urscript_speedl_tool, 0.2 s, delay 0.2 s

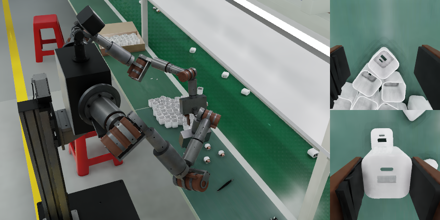R 135 1233 1464, -8 95 29, 94 -2 34, 34. L 161 1250 1712, 6 97 -22, -94 -2 -34, 55. Camera 1342, 0 56 83, 100 0 0

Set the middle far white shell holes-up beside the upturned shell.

speedl(in_tool([-0.006, -0.002, 0.010, 0.05, -0.19, -0.02]), a=5) # right
rq_move(152) # right
speedl(in_tool([0.006, 0.000, 0.006, -0.02, 0.01, -0.01]), a=5) # left
rq_move(56) # left
